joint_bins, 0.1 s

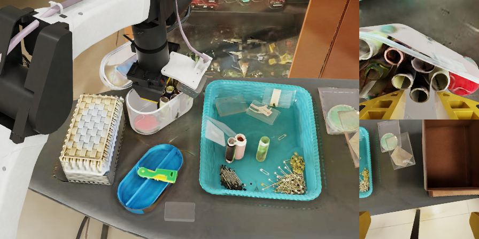R joints -13 77 98 -84 -6 -10, 275 -352 304, 47 1 -88, -1 -100 -1, 94. L joints -20 131 115 -70 1 81, 434 147 66, 7 -4 -100, -98 19 -7, 26. Camera -124 -1 709, 60 12 -79, 18 -98 0

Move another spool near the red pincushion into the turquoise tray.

128 128 128 128 128 128 255 128 127 127 129 128 128 66
